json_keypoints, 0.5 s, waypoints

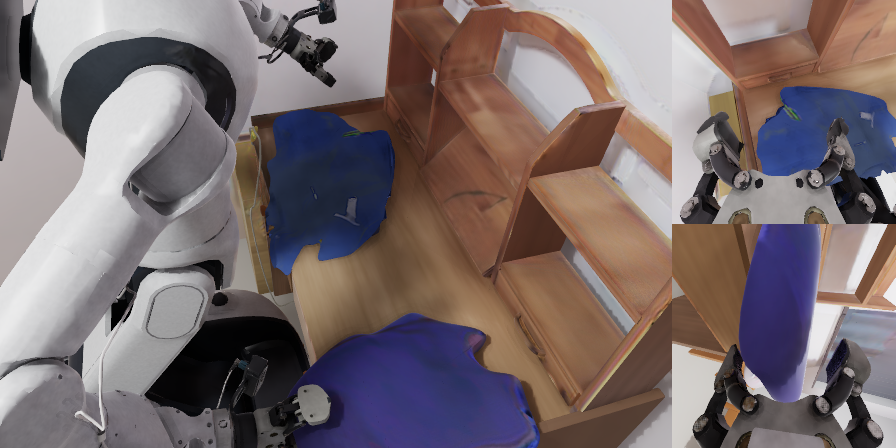R 130 -379 20, 97 1 -24, 24 0 97, 120. L 356 347 210, 78 -21 -59, -26 -97 1, 120. Camera 49 -735 833, 19 68 -71, 96 -28 0
{"right": {"points": [13.5, -379.3, 49.7, 112.8, -378.3, -47.4, 147.0, -378.8, 88.2]}, "left": {"points": [262.7, 372.0, 280.9, 338.3, 278.8, 210.8, 374.1, 414.3, 209.4]}}

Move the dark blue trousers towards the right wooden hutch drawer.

{"right": {"points": [20.5, -380.7, 46.0, 123.1, -380.4, -47.6, 152.6, -380.6, 89.0]}}
